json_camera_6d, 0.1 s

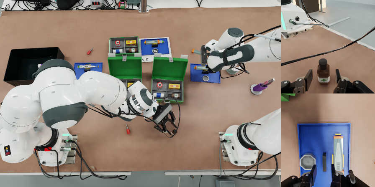R 439 -158 1090, 1 35 94, 9 -93 34, 33. L 182 210 969, 63 73 24, -69 68 -25, 50. Camera 1034, -1 -35 -94
{"right": {"position": [0.439, -0.158, 1.090], "rotation": [-0.996, -0.077, 0.043, 0.087, -0.935, 0.345], "gripper": 0.033}, "left": {"position": [0.182, 0.210, 0.969], "rotation": [0.349, 0.009, -0.937, -0.690, 0.679, -0.250], "gripper": 0.050}}

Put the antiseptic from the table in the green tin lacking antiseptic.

{"right": {"position": [0.439, -0.158, 1.090], "rotation": [-0.996, -0.077, 0.043, 0.087, -0.935, 0.344], "gripper": 0.034}, "left": {"position": [0.188, 0.217, 0.977], "rotation": [0.358, 0.027, -0.933, -0.688, 0.684, -0.244], "gripper": 0.050}}
